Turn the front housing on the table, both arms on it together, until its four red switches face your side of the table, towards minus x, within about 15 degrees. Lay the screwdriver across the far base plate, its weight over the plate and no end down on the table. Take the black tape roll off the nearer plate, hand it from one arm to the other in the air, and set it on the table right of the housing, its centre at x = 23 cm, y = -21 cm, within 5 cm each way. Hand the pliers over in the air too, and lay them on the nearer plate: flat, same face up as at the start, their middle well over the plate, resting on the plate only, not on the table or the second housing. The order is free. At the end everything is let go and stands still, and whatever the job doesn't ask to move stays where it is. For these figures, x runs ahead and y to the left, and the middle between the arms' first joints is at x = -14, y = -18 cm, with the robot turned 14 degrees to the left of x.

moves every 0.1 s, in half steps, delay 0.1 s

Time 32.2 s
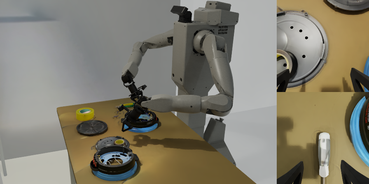C520 R507699739551584479461501408055e507620850 L479695630446583516524497597089e616650611

R505526494 L466520356493482489500e451420442
R505520494 L475516394493486493500e464440457
R504516498 L482510431496490496500e476458472
R504510498 L487496467
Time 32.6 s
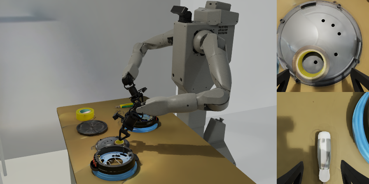C520 R507703739550584479460501408055e507622849 L475701613451587509516499599089e610640603

R502504498 L492490495
L498498502
R502502498 L500502506
L500502506
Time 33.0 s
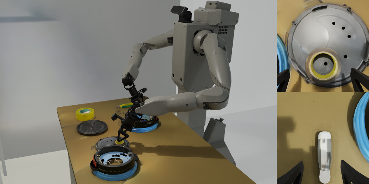C520 R507704738551584479460501408055e507622849 L474699609450587507514500599089e608638601

L500502506
L500502504
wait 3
R506508496 L498508502
R507514493498502500500 L496518504
R513530489 L494536504
R515542491 L493550507498500500500e486500501
R513546493502502500500 L494552504e484496501
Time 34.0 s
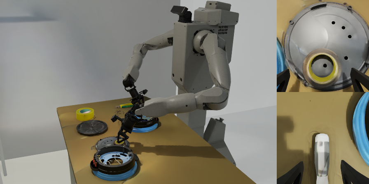C520 R508708737550584477459500409055e507624848 L473704610450586507515500599089e607638602

R512542495 L494542500
R506530498 L485514485
R502522500 L487508491
R502508498500500498460e508512497 L492506501500500502460
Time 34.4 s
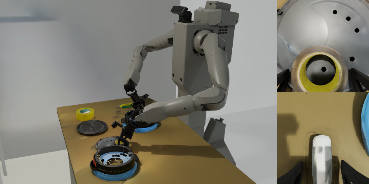C520 R510715736550584478458500409055e508628845 L473712611451587507514500599089e605639603

R500502498500500500460e506510500 L494502500500500500460e494492495
R502504500500500500460 L498500498500502500460e496490494
R502502502500500500475 L500498494500500500460
R502502502500500500475 L502500494500500500460
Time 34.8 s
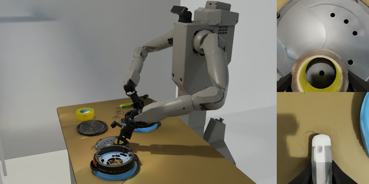C520 R510716735550584477458500409026e509629845 L472712612450586508516500599066e604638602

R504502502500500500475 L500500494500500500460
R502492504 L500490494
R500482504 L500482496
R485466509500504498490 L500464500502500502490
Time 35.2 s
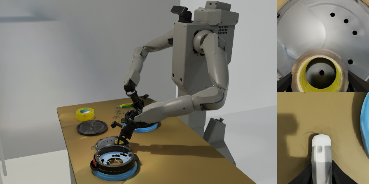C520 R510715735550584477459500409026e509629845 L472712612450586508516500599066e605638602

R465452515500508500490 L498446500
R417454511500520502490 L497434506507496511490e518468474
R384458504500530502490 L499432512511496517490e528468474
R364470481500542502490 L502428522520496524490
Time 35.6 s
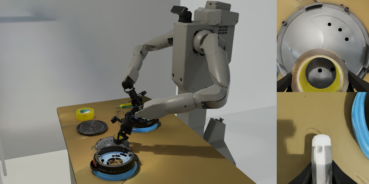C520 R503709737550583473452501412026e508626847 L472703613446584511514496599066e607635600

R360476461500548502490 L500430528526494528490
R363480439500550502490e484526455 L508442548534496527490
R371480420500548502490e481536437 L513452559536500525490
R388484405496546500490 L514454567542502523490
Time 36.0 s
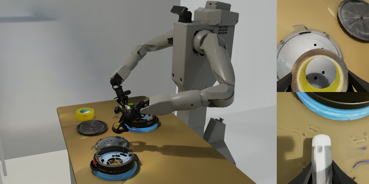C520 R473704730535584460425500434026e505627842 L470688619430568523512479597066e615633597

R398496408498546496490 L510454567544502520490
R394494404498548498490 L507452566546504518490
R387488399498548500490 L508454572548506518490
R393484390498548500490 L504456574549510516490
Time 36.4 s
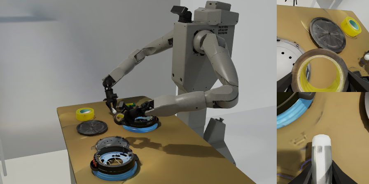C520 R452705714520584450407501464026e501633827 L472678632422546543519452586066e621635599

R404484385498544500490 L504460576549512512490
R445486418498526500490e493524420 L500478552531508506490
R449490414496528500490e499526410 L500476550533508505490e496536526
R431496397496540498490 L501464562545512506490e493544533
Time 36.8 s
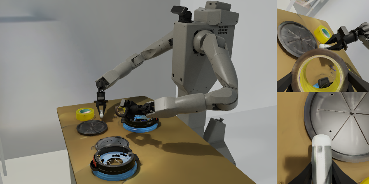C520 R435703695505584446401500490026e498638808 L473671645423526559528431567066e621640602

R422514386500550498490 L500460576557518505490
R442510360498550498490e513522336 L505474590556524501490
R474508354496542498490e521522344 L503474586556524497490
R491516362498538496490e530520353 L498470576554526496490
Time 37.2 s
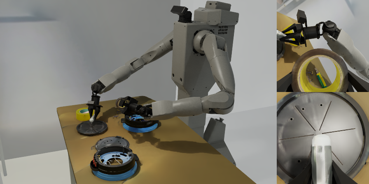C520 R422706681489584447402498518026e499642789 L473664658431500573536413534066e618647608

R504524397498526496490e527514389 L498470572554528496490
R514534431500514496490e524512424 L495474567550528496490e452542548
R517530468 L493478557540524497490
R507518491 L492482551532520495490
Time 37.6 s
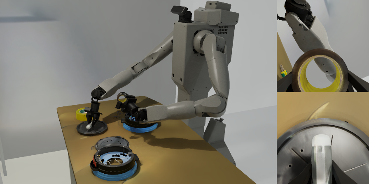C520 R423710663483584448405500531026e503645771 L474660671445475580535406495066e611655616

R487508509 L495486533520512498490
R485506511 L495488518510506501490e481490492
R491502509 L499490508e489484485
R493500507 L498488496
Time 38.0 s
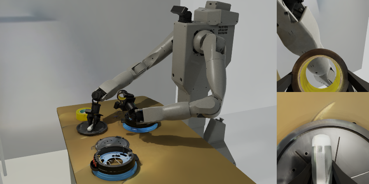C520 R423712662484583447405501531026e504645769 L473660680452466581531407480066e606658620

R493500507 L495484486
R494500504 L500494494
R495500506 L500494498
R494500504 L500494498
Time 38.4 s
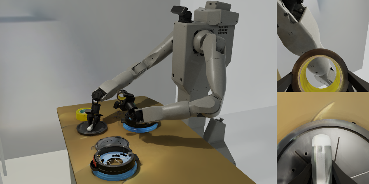C520 R423712662484583447405501531026e504645769 L473659679451466581532407481066e605657619

R496500502
R496500502
hold
hold
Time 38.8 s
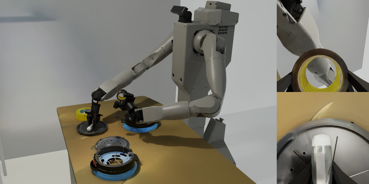C520 R422712663483583447405501531026e504645769 L473658678452466581532407480066e605656619

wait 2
R500500500500500500517
R500500500498500500517
R502500500500500500515
R508500497
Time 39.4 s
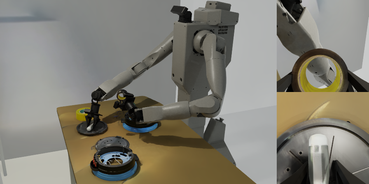C520 R421712663482583448405499532039e504645769 L473658678451466581532407480066e605656619

R508500497
R506502498
R504502498
R502490500
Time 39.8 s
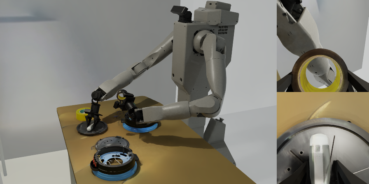C520 R422712663482584448405500532040e504645769 L473658678451466581532407480066e605656619

R504478502
R504458520494498502500
R499442536490496505500
R506434574479488512540
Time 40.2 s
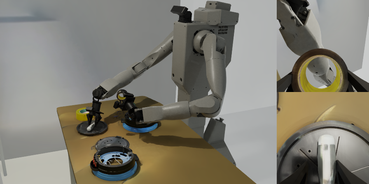C520 R425706663484582445404500529041e504646775 L473658678451466581532407480066e605656619

R513432603469482517540
R531436608461478519535e525522677
R538446595465480517516e529518652
R548438594461476519506e539514651
